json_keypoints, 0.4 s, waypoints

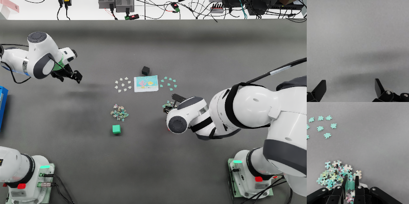R 292 -183 35, 49 -14 -86, -41 -91 -9, 17. L 459 396 83, 0 0 -100, -14 -99 0, 89. Camera -80 -29 1024, 40 -3 -92, -3 -100 2
{"right": {"points": [233.6, -166.3, 138.6, 299.8, -166.1, 36.8, 284.6, -199.6, 33.6]}, "left": {"points": [458.9, 395.8, 202.7, 451.2, 341.6, 82.8, 466.4, 449.8, 82.7]}}

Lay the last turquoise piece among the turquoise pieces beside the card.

{"right": {"points": [220.7, -163.5, 157.8, 284.1, -164.2, 54.3, 268.7, -196.6, 51.4]}, "left": {"points": [458.9, 396.1, 202.3, 451.0, 341.9, 82.4, 466.1, 449.9, 82.2]}}
